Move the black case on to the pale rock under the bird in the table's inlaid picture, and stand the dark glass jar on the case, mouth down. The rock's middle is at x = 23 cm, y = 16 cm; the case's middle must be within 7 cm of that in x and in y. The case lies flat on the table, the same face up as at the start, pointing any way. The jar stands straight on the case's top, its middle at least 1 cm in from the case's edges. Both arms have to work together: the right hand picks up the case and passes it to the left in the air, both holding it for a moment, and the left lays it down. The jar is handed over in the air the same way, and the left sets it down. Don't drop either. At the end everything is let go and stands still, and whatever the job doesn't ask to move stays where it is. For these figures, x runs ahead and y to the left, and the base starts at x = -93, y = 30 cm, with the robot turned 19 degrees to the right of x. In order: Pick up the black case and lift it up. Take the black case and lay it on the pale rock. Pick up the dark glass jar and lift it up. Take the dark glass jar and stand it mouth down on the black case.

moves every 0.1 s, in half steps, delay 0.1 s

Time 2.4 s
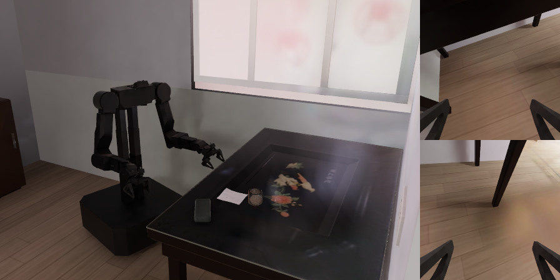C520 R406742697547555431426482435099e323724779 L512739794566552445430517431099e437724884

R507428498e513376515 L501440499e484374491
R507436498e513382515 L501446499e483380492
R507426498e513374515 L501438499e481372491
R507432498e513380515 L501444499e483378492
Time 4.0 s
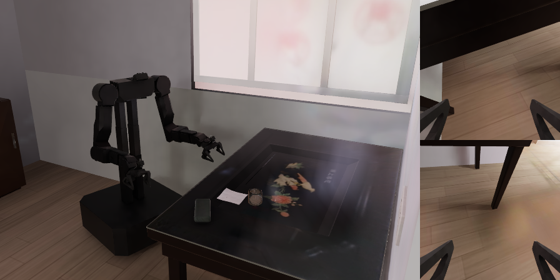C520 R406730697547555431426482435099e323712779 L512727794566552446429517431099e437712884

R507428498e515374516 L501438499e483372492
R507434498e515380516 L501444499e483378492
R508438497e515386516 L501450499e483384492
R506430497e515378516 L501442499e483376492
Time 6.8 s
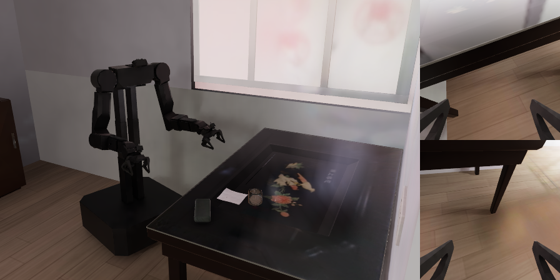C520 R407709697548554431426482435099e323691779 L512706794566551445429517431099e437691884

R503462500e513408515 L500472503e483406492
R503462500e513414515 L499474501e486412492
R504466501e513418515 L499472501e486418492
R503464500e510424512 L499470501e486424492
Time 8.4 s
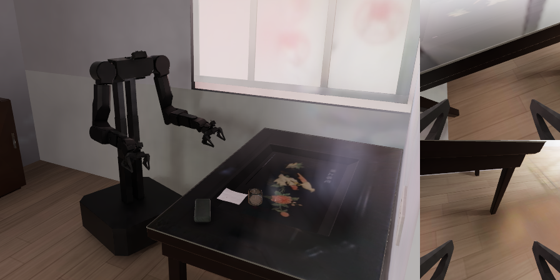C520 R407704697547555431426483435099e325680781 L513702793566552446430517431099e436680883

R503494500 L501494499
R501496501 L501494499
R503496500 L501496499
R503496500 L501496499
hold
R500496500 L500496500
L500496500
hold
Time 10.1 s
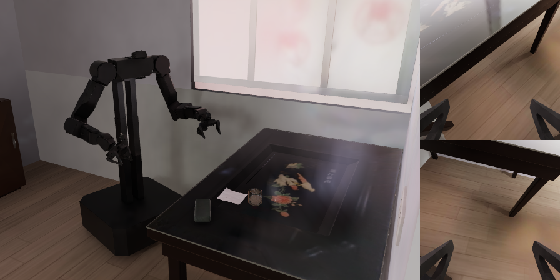C520 R386691702575560472478483404099e291658763 L499689794530561427405513472099e449672896

R404480498506452514500 L470434502507544498500
R402482494508452515500 L469430498506544500500
R411478496508452512500 L469436501506546500500
R413472488505454513500 L469440501506546500500
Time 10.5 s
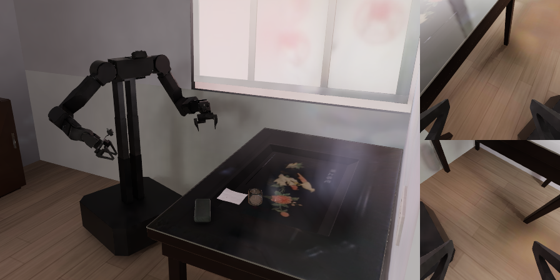C520 R369687706576565506518488402099e281639751 L490677795502565424401510506099e462663900

R412468486505454513500 L472444504508544500500
R415466489506452511500 L472448504510544501500
R419460490506454508500e502368433 L475452507511542502500
R416454499505450510500e502342433 L476452505510540504500
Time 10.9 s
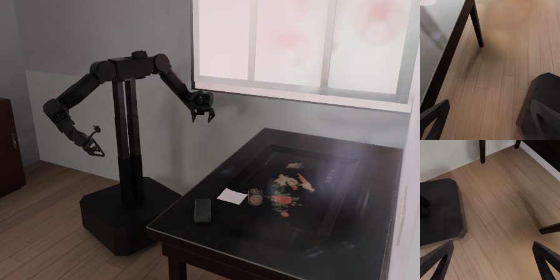C520 R355682706567567531548492413099e281626742 L482667795479567429407508535099e473654900

R391464505502444518500 L473452505510540504500
R417478524508450512500 L479460505510534501500
R440502532503458511500 L483466503508530500500
R477524533503476506500 L489476503507522501500
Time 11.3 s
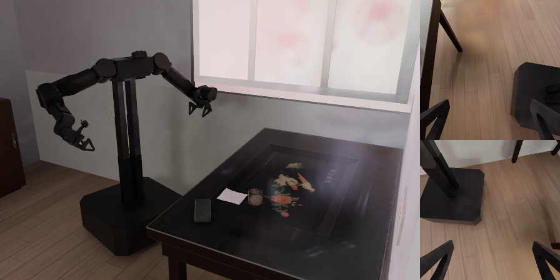C520 R337677707545571554577498437099e283604733 L475656796456569443422502562099e485642895

R501528528503492503500 L497484503506514500500e532446495
R510512515 L502494504503506500500e521460504
R508506515 L512500508
R505500510 L507500501
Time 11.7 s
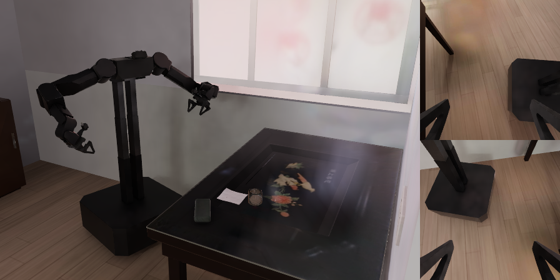C520 R337681709542572555579500439099e283604733 L474654796453571447426501568099e489636893

R502498510 L506500500
R502498510e501488499 L504500501
R502498510e501488499 L504500501
R496496502 L504500501
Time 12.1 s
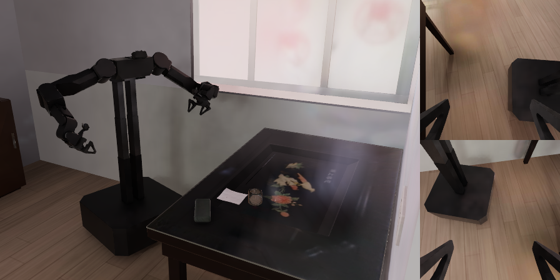C520 R338682711543571557580500439099e284604733 L474655796453571447426501567099e489635893

R498488493
R500492494
R500496497
hold
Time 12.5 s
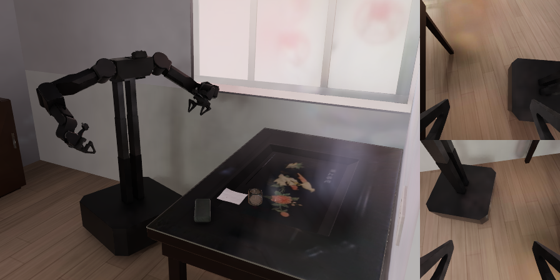C520 R337681711542571556580500440099e284604733 L474655796453571447426501567099e489635894

hold
hold
hold
hold
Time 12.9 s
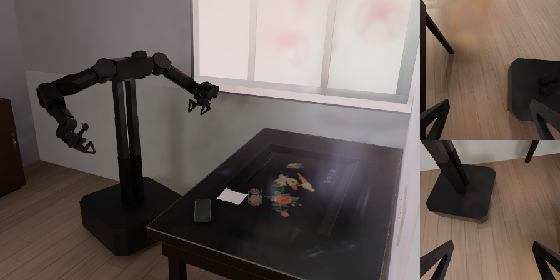C520 R338681711542571556580500440099e284604732 L474655797453571447426501567099e489635893

B504497503
B508494506
B512491508
B515488509
B516487509
B516486510
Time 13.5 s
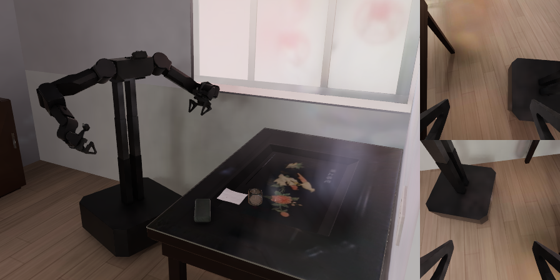C520 R340681708542571557581500441099e286603729 L475655795454571447425501566099e489635892

B516486509
B516486510
B516486510
B516486510
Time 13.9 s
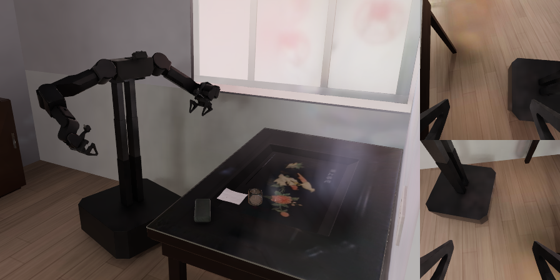C520 R343681702540571558582500442099e289603722 L477655792455571446424501565099e488635890

B516487509
B516487509
B516487509
B516487509
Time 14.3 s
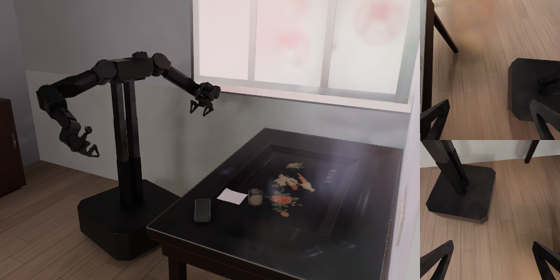C520 R346681696539571558583500444099e292603715 L478655789456571445422501563099e488635887

B516486510
B516486510
B516486510
B516486509
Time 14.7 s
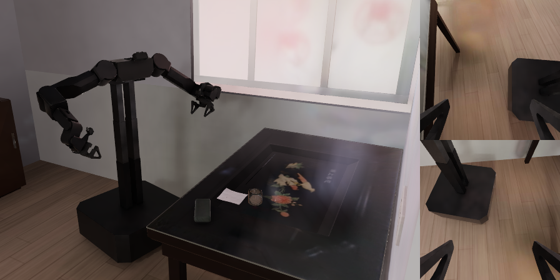C520 R350681691538571559584500446099e294603709 L480655787457571444421501562099e488635885

B516487509
B516487509
B516487509
B516486510
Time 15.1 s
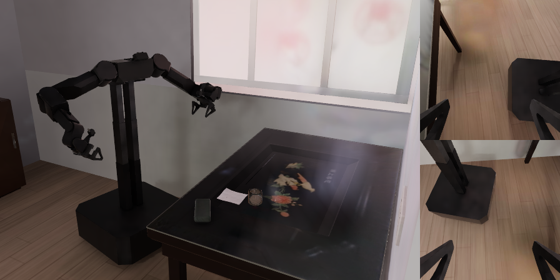C520 R353681687537571560585500447099e297603704 L481655784458571443420501560099e488635882

B516486510
B516486510
B516486510
B516487509
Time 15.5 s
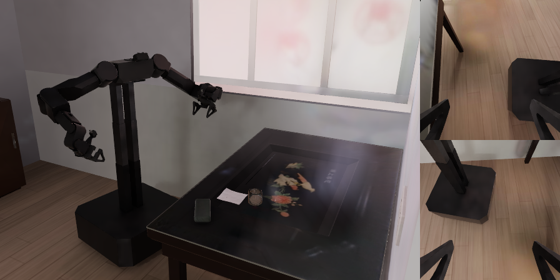C520 R356681682536571561586500449099e300603698 L483655782459571443419501559099e487635880

B516487509
B515487509
B515486509
B515486510
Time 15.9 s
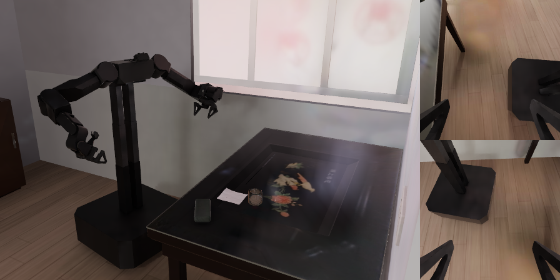C520 R360681676535571561587500450099e304603691 L485655779460571442418501557099e487635877

B516486510
B516486510
B516487509
B516487509
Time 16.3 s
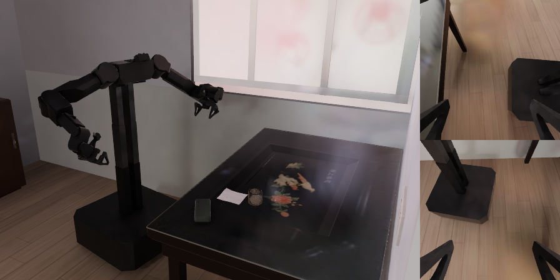C520 R364681672534571562588500452099e307603686 L486655777461571441417501556099e487635875

B516487509
B516486509
B516486509
B516486510
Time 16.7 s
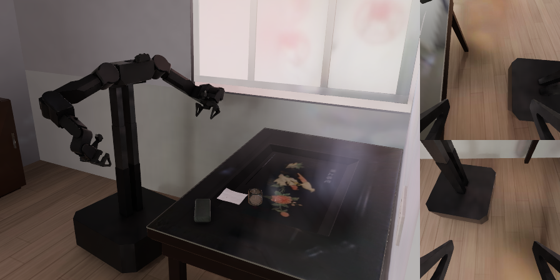C520 R368681667533571563589500454099e311603679 L488655774462571440416501554099e487635872

B516486510
B516486510
B516487509
B516487509
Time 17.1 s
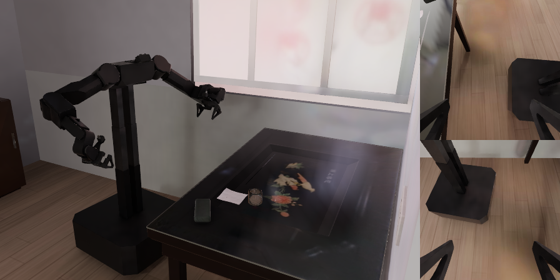C520 R371681662531571563589500455099e314603674 L490655772463571440415501552099e487635870

B516487509
B516486509
B516486509
B516486510
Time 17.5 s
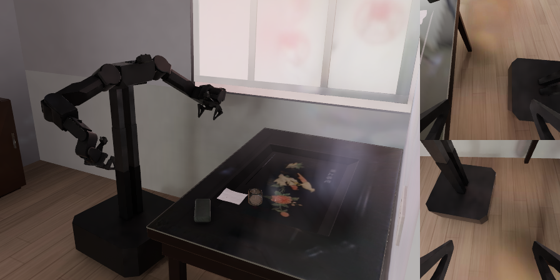C520 R375681658530571564590500457099e318603669 L492655769464571439414501551099e487635868

B516486510
B515486510
B515487509
B515487509
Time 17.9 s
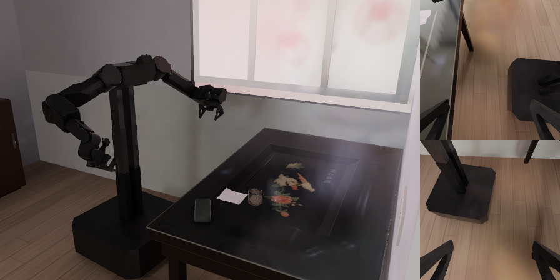C520 R379681653529571564591500459099e322603663 L494655767466571438413501549099e487635865

B516487509
B516487509
B516486510
B516486510
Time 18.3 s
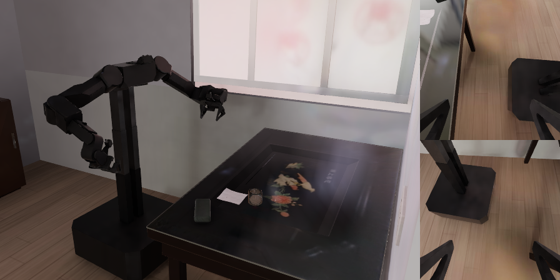C520 R384681648528571565592500460099e327603657 L496655764467571438412501547099e487635862

B516486510
B516486509
B516486509
B516486509
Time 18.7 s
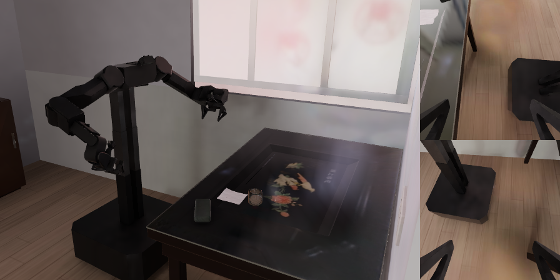C520 R388681644526571565593500462099e331603651 L498655762468571437411501546099e488635860

B515486509
B515487510
B515487510
B516487510
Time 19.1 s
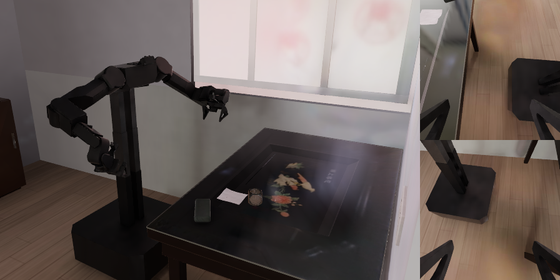C520 R392681640525571566593500464099e334603646 L500655760469571436410501544099e488635857

B516487509
B516486509
B516486509
B516486510
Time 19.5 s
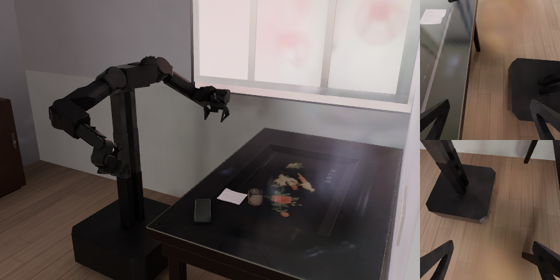C520 R397681636524571566594500466099e339603641 L502655758470571436410501543099e488635855

B516486510
B516486510
B515486509
B515486509
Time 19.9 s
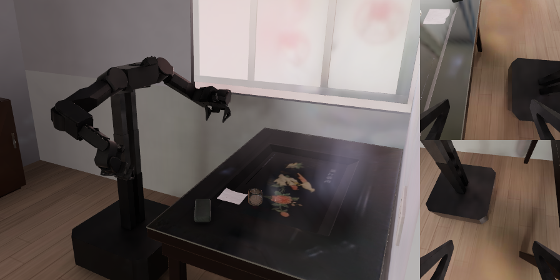C520 R402681631523571567595500468099e344603635 L505655756472571435409501541099e489635852

B515487509
B516487509
B516487510
B516486510
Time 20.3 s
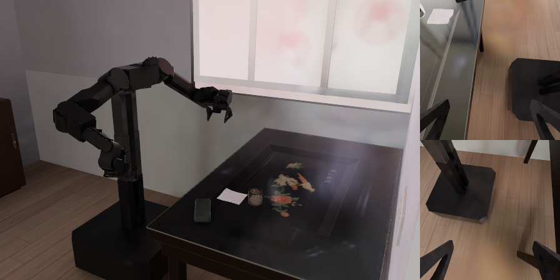C520 R406681628522571567595500469099e348603631 L507655754473571435408501539099e489635850

B516486510
B516486509
B515486509
B515486509
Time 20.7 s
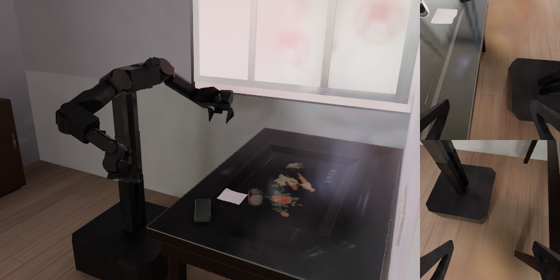C520 R411681624520571567596500471099e352603626 L509655752474571434407501537099e489635848

B515486509
B516487509
B516487510
B516487510
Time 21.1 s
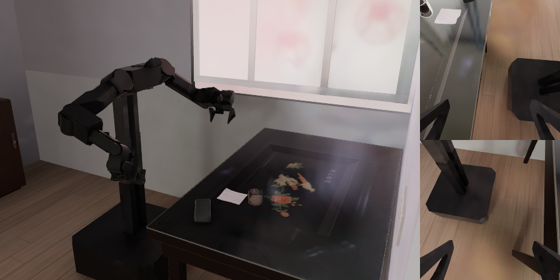C520 R416681619519571568596500473099e358603620 L512655749475571434406501535099e490635845

B516486510
B515486509
B515486509
B515486509
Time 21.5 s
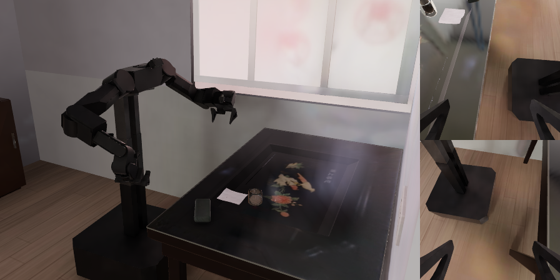C520 R421681616518571568597500475099e363603615 L514655747477571433406501534099e490635843

B516486509
B516486510
B516487509
B516487509
